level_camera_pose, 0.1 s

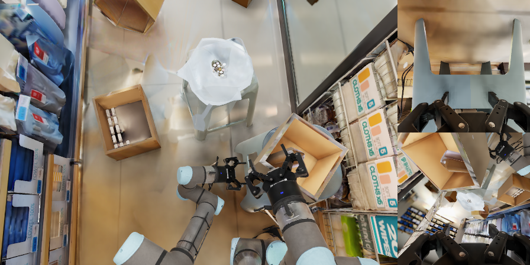R 181 754 136, -15 52 84, -85 36 -38, 88. L 221 1324 148, 94 34 7, -7 0 100, 87. Camera 1541, 0 97 25, 100 0 0
R545688284485552584415536462088 L555831287594534507493500600087

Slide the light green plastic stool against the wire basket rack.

L544830289593535513485501599087
